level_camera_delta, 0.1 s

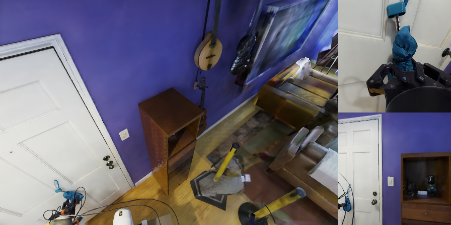R -854 1467 388, -32 5 95, 93 -19 32, 56. Camera 856, 0 72 69, 100 0 0

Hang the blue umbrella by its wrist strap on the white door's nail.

R500501500499500499463
